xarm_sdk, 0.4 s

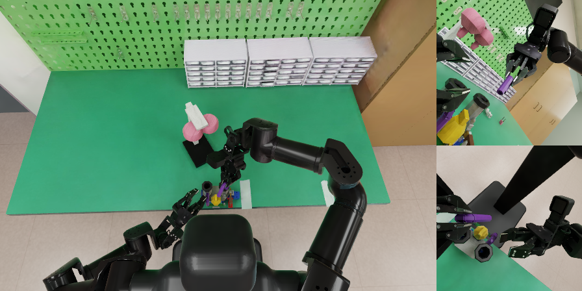R 364 -37 259, -48 21 -85, 71 67 -23, 14. L 330 72 202, 75 -65 12, -38 -57 -73, 42. Camera 28 -7 1248, 45 0 -89, 0 -100 0
right.set_servo_cartesian([364.1, -37.0, 258.6, -164.6, -28.2, 125.9])
right.set_gripper_position(110)
left.set_servo_cartesian([330.4, 72.0, 202.3, -80.2, -42.6, -137.8])
left.set_gripper_position(335)

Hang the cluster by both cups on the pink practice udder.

right.set_servo_cartesian([331.5, -45.3, 232.3, -169.3, -19.6, 143.6])
right.set_gripper_position(0)
left.set_servo_cartesian([342.8, 104.9, 173.4, -97.7, -52.0, -134.8])
left.set_gripper_position(496)
